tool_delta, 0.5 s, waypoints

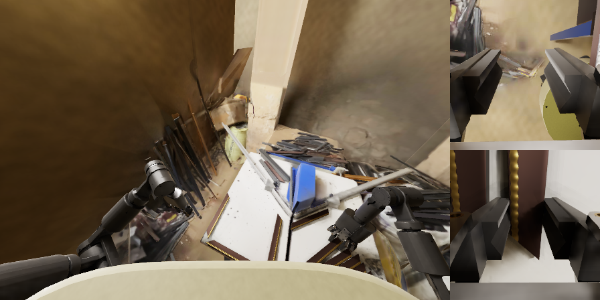R 510 733 282, 1 100 -1, -48 1 88, 28. L -194 654 384, 7 99 16, 91 1 -42, 37. Base. Camera 840, 0 60 80, 100 -1 0

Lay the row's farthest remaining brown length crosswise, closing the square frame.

R499503433499500500491 L500500500500500500501 B500500500
